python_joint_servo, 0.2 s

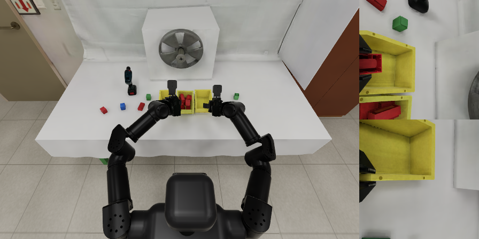R joints -80 -28 58 -64 -103 53 -53, 714 -201 69, 77 -3 -64, -4 -100 0, 10. L joints -90 17 -75 -66 117 34 77, 705 86 120, 80 22 -56, 19 -97 -12, 31. Camera -94 18 923, 62 0 -78, -1 -100 -1
right.servo_j([-1.405, -0.497, 1.021, -1.116, -1.790, 0.923, -0.930])
right.gripper.move(0.010)
left.servo_j([-1.570, 0.296, -1.302, -1.149, 2.040, 0.596, 1.341])
left.gripper.move(0.031)

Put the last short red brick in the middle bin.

right.gripper.move(0.000)
left.servo_j([-1.604, 0.140, -1.330, -1.008, 2.021, 0.605, 1.297])
left.gripper.move(0.000)
